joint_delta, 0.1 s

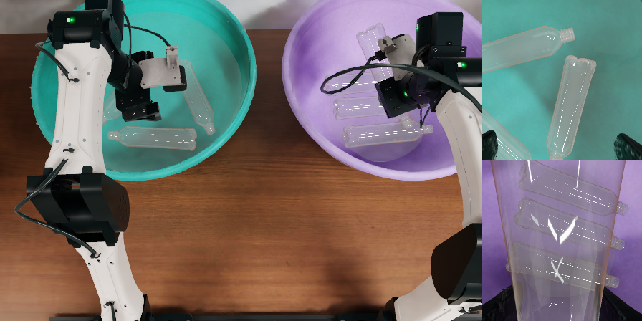R joints -2 102 96 -58 0 -24, 432 -257 211, 44 -1 -90, 34 -92 18, 50. L joints 1 124 130 -90 16 83, 431 215 206, 12 -27 -96, -99 -14 -8, 77. Camera 19 34 900, 37 1 -93, -1 -100 -2

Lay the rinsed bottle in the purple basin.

R469588619413575472458 L476511467507418539501
